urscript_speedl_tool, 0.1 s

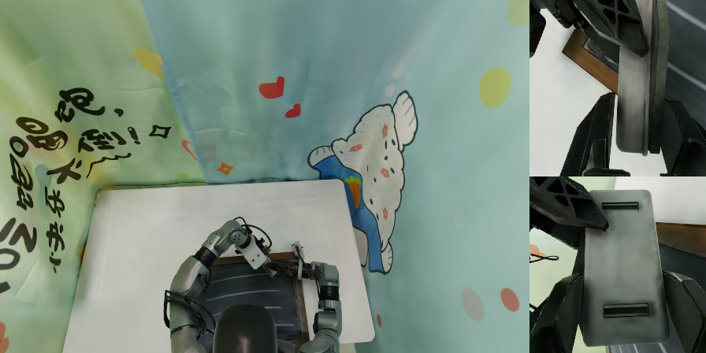R 33 1000 196, -98 11 17, 14 97 22, 53. L 1 978 221, 47 86 -22, -76 26 -60, 27. Camera 1066, 1 88 47, 100 -2 0

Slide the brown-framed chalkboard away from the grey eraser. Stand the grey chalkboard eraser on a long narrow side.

speedl(in_tool([-0.001, -0.001, 0.004, 0.00, 0.00, 0.00]), a=5) # right
rq_move(218) # right
speedl(in_tool([0.000, 0.004, -0.004, 0.00, 0.00, 0.00]), a=5) # left
rq_move(255) # left
